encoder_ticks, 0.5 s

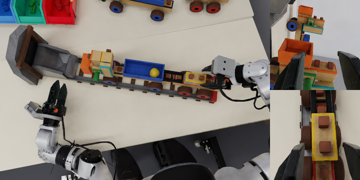R joints -68 -87 65 9 58 13 62, 303 -184 131, 24 66 -71, 94 -34 0, 43. L joints -42 18 80 32 -106 82 40, 360 260 113, 94 -34 0, 7 20 98, 35. Camera 138 62 822, 23 -4 -97, -17 -98 0
1270,1053,2791,2154,2703,2200,2755,43,1573,2255,2954,2417,845,2984,2505,35

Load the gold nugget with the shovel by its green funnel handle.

1269,1050,2789,2161,2704,2193,2766,43,1573,2255,2954,2417,845,2984,2505,36
